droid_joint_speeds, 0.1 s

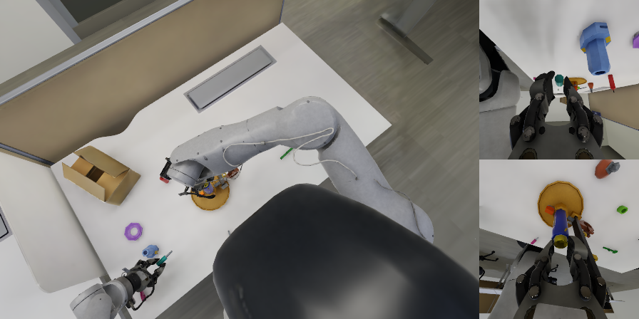R joints 28 -90 -36 -80 47 34 57, 401 17 188, 1 -1 -100, 49 -87 1, 25. L joints 17 -4 11 -107 -121 44 4, 279 318 94, 5 -49 -87, 99 10 0, 15. Camera 189 17 1007, 24 -18 -95, -61 -79 0

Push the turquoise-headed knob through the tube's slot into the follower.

[0.00, 0.00, 0.00, 0.00, 0.00, 0.00, 0.00, 0.95, -0.12, -0.26, -0.09, -0.07, -0.42, -0.01, 0.50, 1.00]
